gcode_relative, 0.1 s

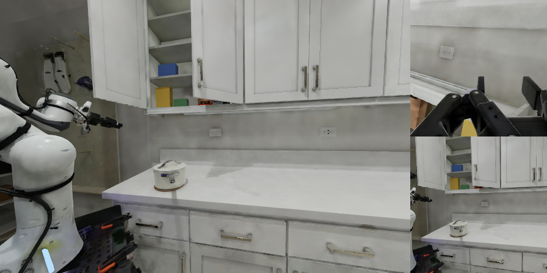R 230 441 384, 94 12 -32, -19 96 -19, 46. Camera 153 -599 350, 61 79 -5, 79 -61 -2

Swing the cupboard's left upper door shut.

G91 G1 X-5.7 Y2.3 Z23.1 A1.8 B-2.5 C-0.4 S45.5
